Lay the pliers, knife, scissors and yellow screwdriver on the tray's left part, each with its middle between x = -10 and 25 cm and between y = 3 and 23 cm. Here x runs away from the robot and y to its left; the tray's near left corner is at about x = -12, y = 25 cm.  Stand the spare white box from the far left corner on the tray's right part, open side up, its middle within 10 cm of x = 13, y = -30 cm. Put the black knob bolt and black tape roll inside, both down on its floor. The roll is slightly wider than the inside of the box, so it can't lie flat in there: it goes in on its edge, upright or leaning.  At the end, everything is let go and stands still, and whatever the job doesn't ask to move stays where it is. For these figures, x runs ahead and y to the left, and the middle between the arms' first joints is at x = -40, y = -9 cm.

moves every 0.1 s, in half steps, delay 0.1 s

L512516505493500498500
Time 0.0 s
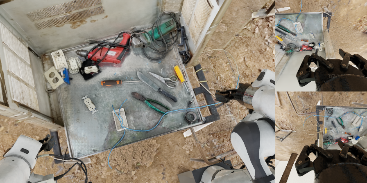C575 R587721311486589543405500469088e614674164 L414720261486588546404500471088e466675120

L523532509487500497500
L545560522476500494500
L556574527471500491500
L571588536464500488492
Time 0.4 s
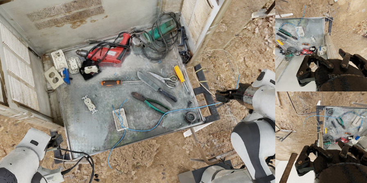C575 R587721311486589543405500469088e614674164 L422732264490594532404500471088e463667129

L576586541462500489492
L585582545460500487491
L587576550460500487500
L590568554475488492494
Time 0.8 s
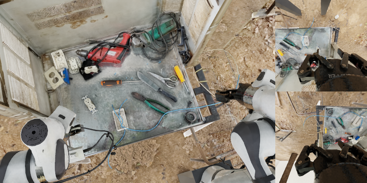C575 R587721311486589543405500469088e614674164 L439750272499600504404500472077e457653152

L591564560491474498500
L597558556502468500493
L597556558502468500500
L599548568500468500494
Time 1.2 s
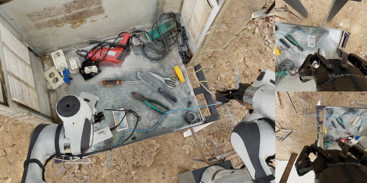C575 R587721311486589543405500469088e614674164 L459762283500600500412500452070e456648174

L604544571500468500500
L602538569500468500494
L600538570500468502500
L600538570499468502487
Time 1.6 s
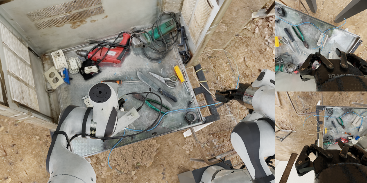C575 R587721311486589543405500469088e614674164 L480771297500600500426500433063e458649194

L602538571500468500491
L598544570500468500492
L596548569500468502500
L588568563501474506500
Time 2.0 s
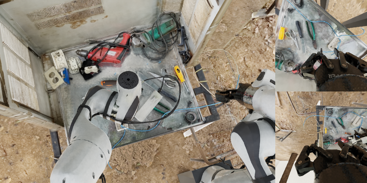C575 R587721311486589543405500469088e614674164 L501780310500600500444500417053e461656215

L577582561504480509500
L553596548510488516500
L539596540514496521500
L520574524511500518500
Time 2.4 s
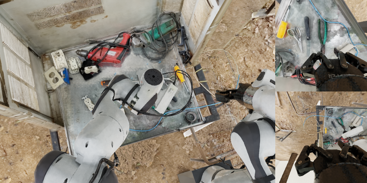C575 R587721311486589543405500469088e614674164 L513799319490599505452499412053e467667231

L513554517507500513500
L497520513503500505500
L499504504
hold
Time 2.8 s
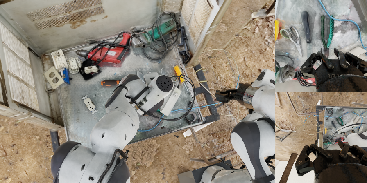C575 R587721311486589543405500469088e614674164 L515806322485599508452500413053e472672236

hold
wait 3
L498506500
L498512500500498500500
L498514500
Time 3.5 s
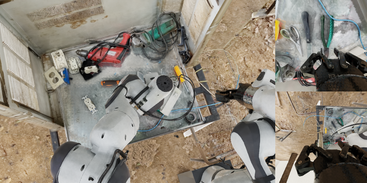C575 R587721311486589543405500469088e614674164 L515806321485599508452499412053e472672236

L500514502
L501514504
L501512504502498501500
L501514504
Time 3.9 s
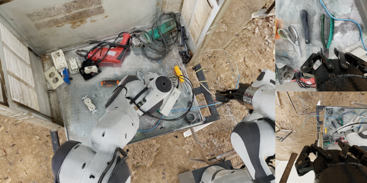C575 R587721311486589543405500469088e614674164 L514809321485599507453499412053e473674237

L500514502
L499514502
L499514502
L500514502
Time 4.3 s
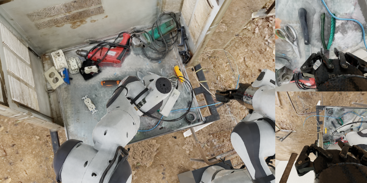C575 R587721311486589543405500469088e614674164 L514811321485599508453500412053e473675238

L502512501
L503514503
L501514504
L501514504
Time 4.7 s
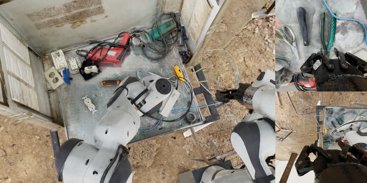C575 R587721311486589543405500469088e614674164 L514814321485599508453500412053e474676238

L501512504
L501508504
L500506502
L500508502
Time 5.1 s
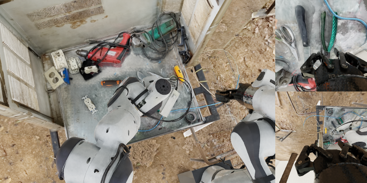C575 R587721311486589543405500469088e614674164 L514815321485599508453500412053e474677239

L500510502
L500510502
L501508504
L501508504
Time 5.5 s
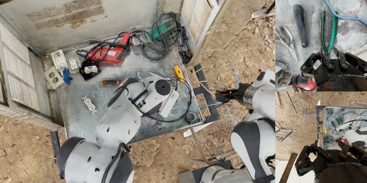C575 R587721311486589543405500469088e614674164 L514817321485599508453500412053e475678240

L501508504
L502510501
L502512501
L502512501
L502512501
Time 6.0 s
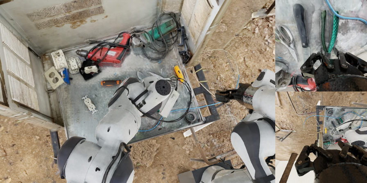C575 R587721311486589543405500469088e614674164 L514817321484598508453500412053e475678240

L500500500
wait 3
L500494500
L502490500
L502490500500500500460
L501496498498500500460
L500502498498500500460
L500502498498500500460
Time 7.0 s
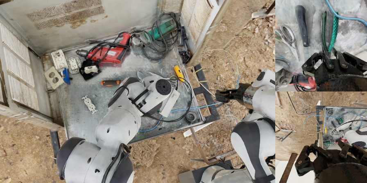C575 R587721311486589543405500469088e614674164 L515815322485598508453500412037e475677239

L499504496498500500464
L499504496498500500464
L499504496500500500464
L499504496
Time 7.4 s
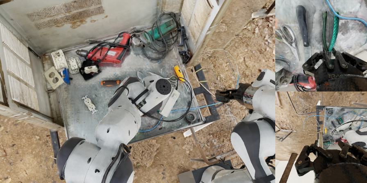C575 R587721311486589543405500469088e614674164 L515815322485598508453500412037e475677239

L499504496
L499504496
L484492504502500508490
L468480512505500513490
L447458526512500524490
L442442539517500527490
L451410529514510521490
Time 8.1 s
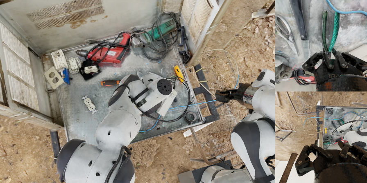C575 R587721311486589543405500469088e614674164 L507811325474596513453499412037e475675236

L466390521509522510490
L454378497504530501490
L435384479502534500490
L416428453501534498490
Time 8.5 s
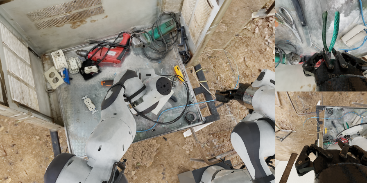C575 R587721311486589543405500469088e614674164 L495787326471593523436499423037e469663224

L403456442502534500490
L394486432502534500490
L397492433503534497490
L397494433503536497490
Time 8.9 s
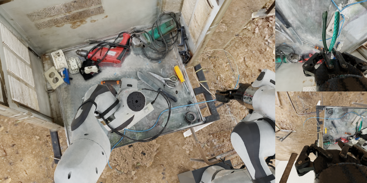C575 R587721311486589543405500469088e614674164 L474783313477593529419499441037e459652207

L396496431501536498490
L397500435501534498490
L398506437504534499490
L405536443497528497490
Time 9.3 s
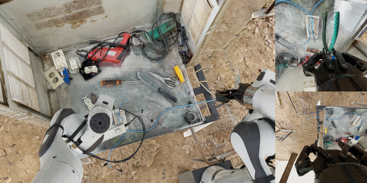C575 R587721311486589543405500469088e614674164 L453784298486593533407499463037e452649198

L413562450490522494490
L442584473482512492490
L465592490477504489490
L488574503480500493490
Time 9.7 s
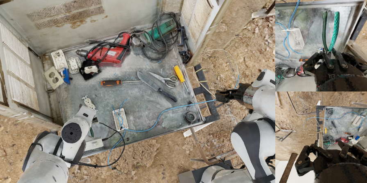C575 R587721311486589543405500469088e614674164 L439800289492597523404499472037e449651204

L491556506486500493490e497524563
L489526507495500497490
L496500509
L504488507
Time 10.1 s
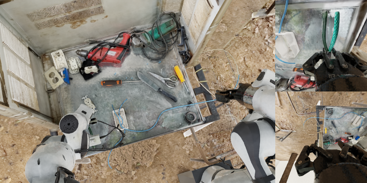C575 R587721311486589543405500469088e614674164 L437809289495599516404500472037e449655214

L501494504
L499494504
L500494506
L499494504
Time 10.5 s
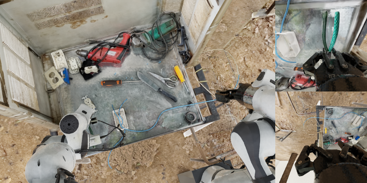C575 R587721311486589543405500469088e614674164 L437808289495599516404500472037e449655214

hold
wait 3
L500518500
L500536500
L500546502
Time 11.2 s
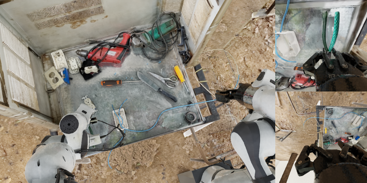C575 R587721311486589543405500469088e614674164 L437810289495599516404500472037e449655216

L501540504
L501518504500500500514
L500506502500500500514
L500502502500500500514
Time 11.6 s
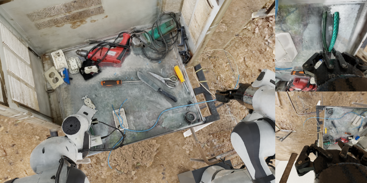C575 R587721311486589543405500469088e614674164 L437815290495598517404500472039e449658221

L502502500500500500509
L501504498
L501504496
L500504498
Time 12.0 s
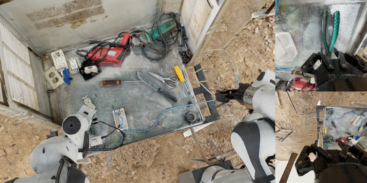C575 R587721311486589543405500469088e614674164 L438815290495598517404500472051e449658221

hold
hold
hold
hold
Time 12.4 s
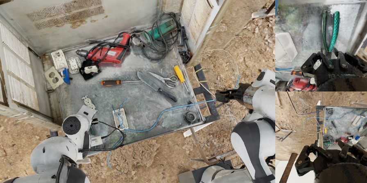C575 R587721311486589543405500469088e614674164 L437815290495598517404500472051e449658220

hold
L500480500
L500458500
L501418498
L504394493
L526384504
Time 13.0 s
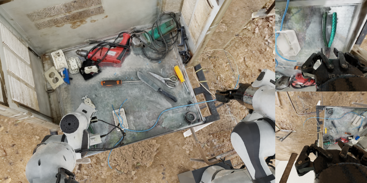C575 R587721311486589543405500469088e614674164 L438805291495598517404500472051e450654211

L545386514496498499500
L576420539495486497492
L592446555493474498492
L606484568493472498494
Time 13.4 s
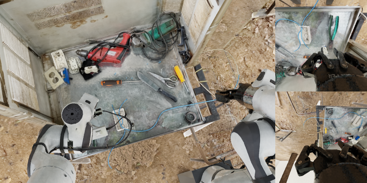C575 R587721311486589543405500469088e614674164 L452783297496599515407502463043e453649197

L605496573493472498500
L600502572493472498500
L604500569493472498500
L604498571493472498500
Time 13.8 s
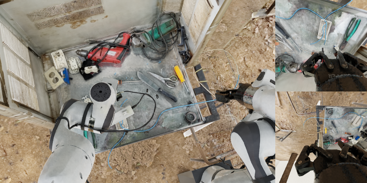C575 R587721311486589543405500469088e614674164 L475783312496599510417502445043e458653209

L602498571495472497500
L600500572496472499500
L604500571494474500500
L603498573493474498500
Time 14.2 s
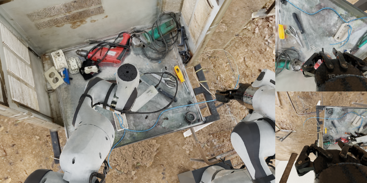C575 R587721311486589543405500469088e614674164 L497783326497600506429502429043e465661223

L603496575493472498500
L603500573493472498500
L605504573493472498500
L594530571495474497500
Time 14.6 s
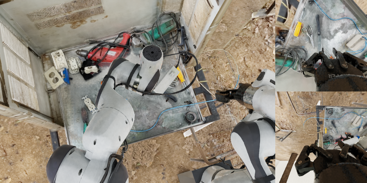C575 R587721311486589543405500469088e614674164 L520784340500600501445501416043e474676237

L585554569496478499500
L563580554498488500500
L546588542
L518568524
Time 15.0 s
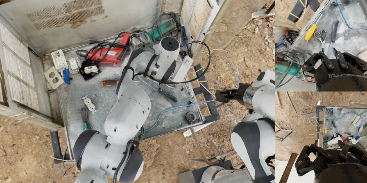C575 R587721311486589543405500469088e614674164 L534797350500600499453500412043e482693247

L509548518
L500516508
L497502505
L495494503
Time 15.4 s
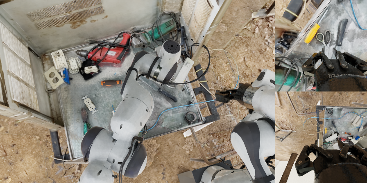C575 R587721311486589543405500469088e614674164 L536806352501600500453500412043e485703251

L494496501
L494496501
L494496501
L496496501
hold
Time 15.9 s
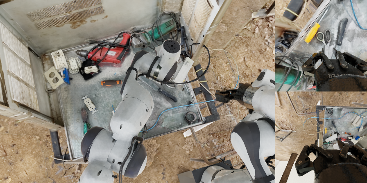C575 R587721311486589543405500469088e614674164 L536806353500600500454500411043e485703251

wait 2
L498516500
L498530500
L498542500
L500542502
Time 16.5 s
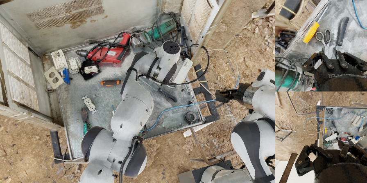C575 R587721311486589543405500469088e614674164 L535811352500600499454499411043e485705251

L501534504
L501530504
L501518504
L500504502
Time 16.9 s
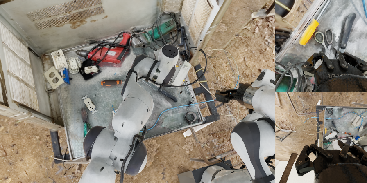C575 R587721311486589543405500469088e614674164 L535816352500600499454499411043e485708252

L500498502500498500460
L500500500500498500460
L500500500500500500460
L502500501500500500469
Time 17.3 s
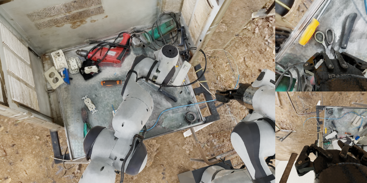C575 R587721311486589543405500469088e614674164 L535817353500600500454500411028e485709252

L500500502500500500472
L500500502500500500472
L500500500500500500472
L500478500
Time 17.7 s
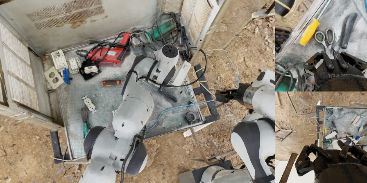C575 R587721311486589543405500469088e614674164 L535817353500600500454500411028e485708252

L500456500
L500414498503512505490
L497390497507524511490
L483378482511532518490
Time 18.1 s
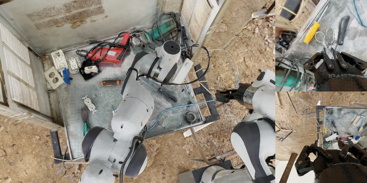C575 R587721311486589543405500469088e614674164 L536805353498600502449500414028e485702250

L465380468511536520490
L431416439507532511490
L412446419502528501490
L394486407501530498490
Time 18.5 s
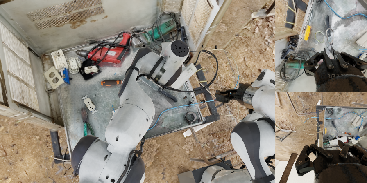C575 R587721311486589543405500469088e614674164 L524782343489599509428498430028e480678237

L402498405501530498490
L406504404502530500490
L402502407502530500490
L400500405502528500490
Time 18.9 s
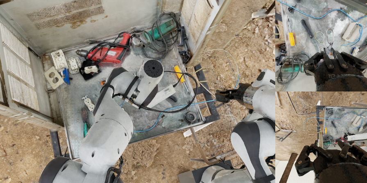C575 R587721311486589543405500469088e614674164 L503782325492599511415499447028e468661221

L403500403501528498490
L406500406501530498490
L404500406501530498490
L402504407500530500490
